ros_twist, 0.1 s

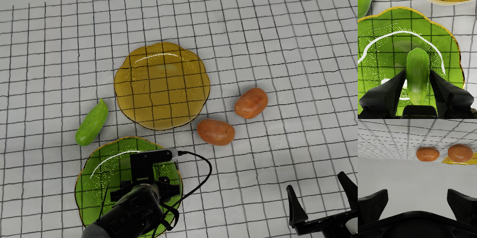R 181 -279 140, 97 10 -23, -11 99 -5, 100. L 233 66 27, 26 3 -96, -2 -100 -4, 55. Camera 151 -2 748, 31 -3 -95, -13 -99 -1

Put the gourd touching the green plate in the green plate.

right_twist: {linear: {x: 0.000, y: 0.000, z: 0.000}, angular: {x: 0.00, y: 0.00, z: 0.00}}
right_gripper: {position: 0.100}
left_twist: {linear: {x: -0.018, y: -0.005, z: 0.114}, angular: {x: 0.02, y: -0.02, z: 0.01}}
left_gripper: {position: 0.058}
